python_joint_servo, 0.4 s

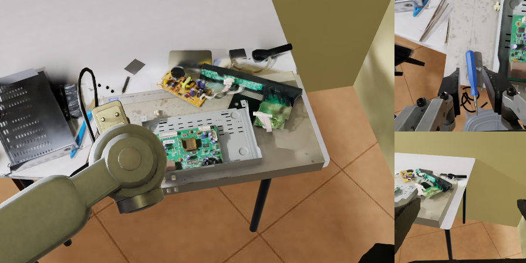R joints -100 63 72 133 40 -31 -26, 420 -332 227, 93 26 -27, 27 -96 0, 100. L joints -5 -47 44 -109 -137 15 -87, 529 162 98, 41 9 -91, 24 -97 1, 24. Camera 106 86 887, 53 -6 -85, -12 -99 0
right.servo_j([-1.747, 1.093, 1.265, 2.317, 0.697, -0.533, -0.460])
right.gripper.move(0.100)
left.servo_j([-0.090, -0.820, 0.759, -1.903, -2.393, 0.260, -1.517])
left.gripper.move(0.024)

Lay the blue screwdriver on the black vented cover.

left.servo_j([-0.182, -0.857, 0.858, -1.834, -2.463, 0.218, -1.495])
left.gripper.move(0.023)
